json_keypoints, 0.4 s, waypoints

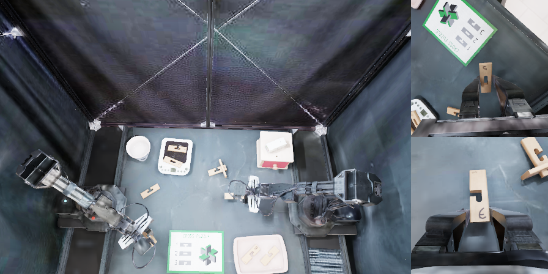R 62 -156 44, 10 48 -87, 99 -7 7, 27. L -124 238 77, -21 -38 -90, -72 68 -12, 28. Camera -222 7 1257, 43 0 -90, 2 -100 1
{"right": {"points": [50.3, -213.2, 148.3, 38.9, -154.2, 41.8, 85.4, -157.5, 45.3]}, "left": {"points": [-99.0, 283.1, 185.1, -141.2, 254.1, 73.9, -106.5, 221.3, 79.7]}}

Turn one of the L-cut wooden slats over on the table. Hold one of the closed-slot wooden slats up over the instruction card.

{"right": {"points": [46.5, -217.4, 123.6, 48.4, -149.5, 24.2, 68.2, -152.9, 24.3]}, "left": {"points": [-98.9, 283.3, 184.9, -130.9, 244.8, 75.3, -116.5, 231.1, 77.7]}}
